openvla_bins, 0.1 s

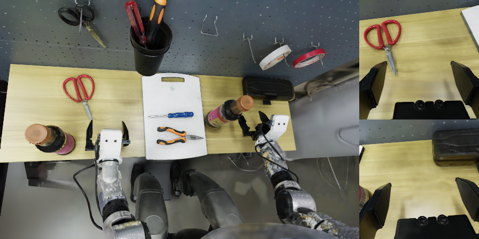R 249 -15 761, -24 -78 57, 95 -5 32, 83. L -211 14 634, -21 -80 57, 91 4 40, 83. Camera 716, 25 -21 -95

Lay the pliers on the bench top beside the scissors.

128 128 128 128 128 128 255 133 129 129 123 126 135 255
